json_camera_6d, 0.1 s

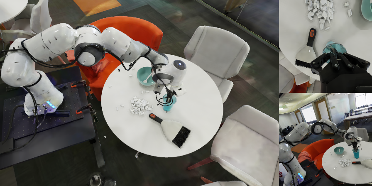R 193 50 1128, -5 57 82, 32 -77 56, 11. Camera 1062, 2 -56 -83
{"arm": {"position": [0.193, 0.050, 1.128], "rotation": [-0.948, -0.284, 0.144, 0.315, -0.770, 0.555], "gripper": 0.011}}

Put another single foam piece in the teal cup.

{"arm": {"position": [0.199, 0.054, 1.132], "rotation": [-0.946, -0.278, 0.165, 0.323, -0.781, 0.534], "gripper": 0.000}}
